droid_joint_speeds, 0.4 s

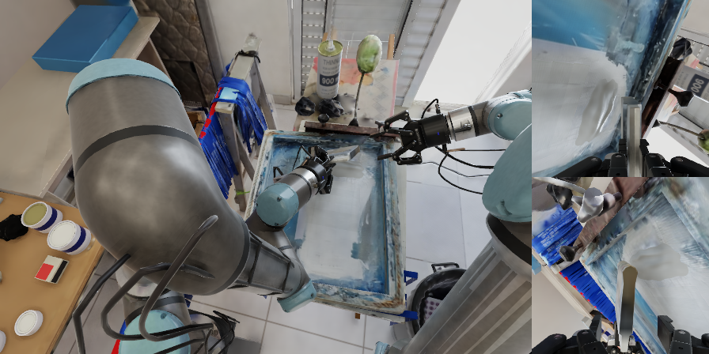R joints 74 -61 97 -87 -36 175, 582 -80 133, -13 88 -46, -57 -44 -69, 61. L joints 40 -66 142 -218 -64 39, 523 37 113, 79 -27 -55, 62 36 70, 14. Camera 58 16 775, 49 24 -84, 25 -96 -13

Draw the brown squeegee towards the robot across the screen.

[0.00, 0.00, 0.00, 0.00, 0.00, 0.00, 0.29, 0.02, 0.01, 0.03, -0.09, -0.04, -0.04, 1.00]
